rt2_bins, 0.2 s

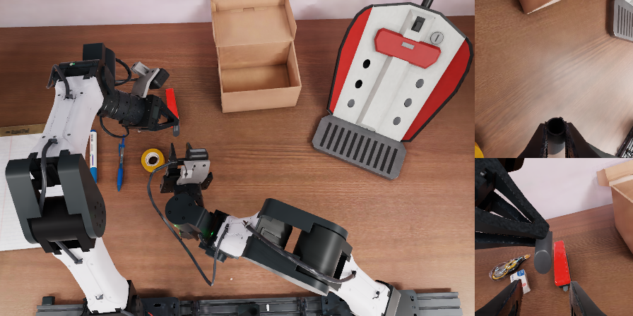R 338 142 120, 98 18 -8, 14 -93 -33, 33. L 394 157 139, 5 -69 -72, -32 -70 64, 12. Camera 18 25 913, 35 -1 -94, -3 -100 0

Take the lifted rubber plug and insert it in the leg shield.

0 131 127 131 142 131 138 162 128 128 128 128 128 128 241
